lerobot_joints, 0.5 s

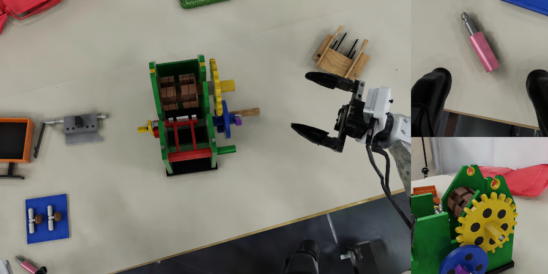R joints -19 -60 -6 4 66 6 58, 316 -174 207, 55 83 11, 83 -55 -1, 80. L joints 26 63 47 -19 -82 70 10, 183 348 44, 49 9 -87, 17 -99 -1, 44. Camera 149 32 835, 24 -7 -97, -27 -96 0
{"right_j1.pos": -19.1, "right_j2.pos": -60.2, "right_j3.pos": -5.9, "right_j4.pos": 4.1, "right_j5.pos": 65.6, "right_j6.pos": 6.0, "right_j7.pos": 57.8, "right_grip.pos": 98, "left_j1.pos": 26.5, "left_j2.pos": 63.4, "left_j3.pos": 46.6, "left_j4.pos": -18.9, "left_j5.pos": -81.9, "left_j6.pos": 70.4, "left_j7.pos": 9.9, "left_grip.pos": 54}

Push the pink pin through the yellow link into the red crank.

{"right_j1.pos": -19.1, "right_j2.pos": -60.2, "right_j3.pos": -5.9, "right_j4.pos": 4.1, "right_j5.pos": 65.6, "right_j6.pos": 6.0, "right_j7.pos": 57.8, "right_grip.pos": 99, "left_j1.pos": 23.4, "left_j2.pos": 62.4, "left_j3.pos": 38.4, "left_j4.pos": -16.5, "left_j5.pos": -77.1, "left_j6.pos": 65.2, "left_j7.pos": 8.4, "left_grip.pos": 53}
